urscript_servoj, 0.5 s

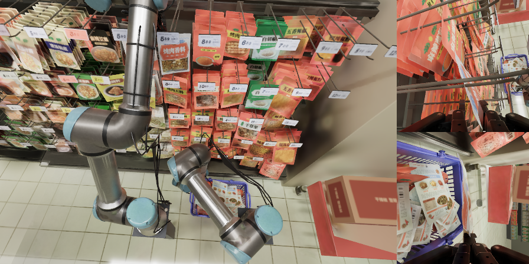R joints 130 -1 89 -124 -124 -111, 248 -71 445, -16 -86 -48, -9 -47 88, 2. L joints 83 -66 23 -63 -111 -95, 623 216 1488, 20 -39 -90, -97 5 -24, 22. Camera -129 43 1941, 53 1 -85, 5 -100 2
servoj([2.2720, -0.0106, 1.5573, -2.1698, -2.1619, -1.9442]) # right
rq_move(250) # right
servoj([1.4439, -1.1514, 0.3984, -1.0942, -1.9368, -1.6523]) # left
rq_move(192) # left

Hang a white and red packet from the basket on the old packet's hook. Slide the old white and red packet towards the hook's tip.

servoj([2.2730, -0.1074, 1.6157, -2.2221, -2.1094, -1.9790]) # right
rq_move(254) # right
servoj([1.4455, -1.1906, 0.4169, -1.1415, -1.9225, -1.6570]) # left
rq_move(193) # left
